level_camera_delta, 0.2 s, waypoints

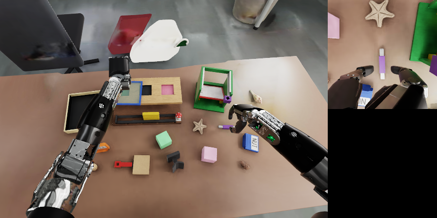R 265 613 259, -19 98 2, 8 0 100, 33, tips 15 22 149, 1 76 146, -6 34 79, -21 38 75, -39 42 75. L -151 536 469, -10 71 70, -11 -70 70, 40, tips -45 13 141, -33 75 137, -20 31 71, -5 35 68, 12 40 69. Camera 667, 0 89 46, 100 0 0

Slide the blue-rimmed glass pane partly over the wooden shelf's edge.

R500500500500500500505t500500500i500500500m500500500 L501499499500500500498t500500500i500501500l500500500
